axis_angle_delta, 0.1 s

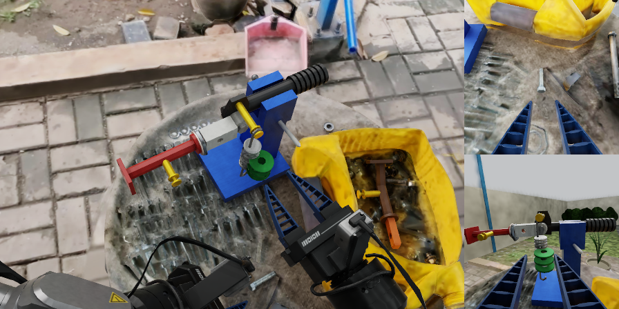R 443 -110 160, 78 62 12, 62 -78 -4, 38. L 313 -55 36, 43 -63 -65, -83 -56 0, 32. Camera 94 1 849, 50 -5 -87, 3 -100 7

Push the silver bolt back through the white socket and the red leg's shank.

right position: 0.4 0.1 0.3; rotation: -0.81 -0.56 0.18 2.8; gripper: 3.9
left position: 0.0 0.0 0.0; gripper: 3.2
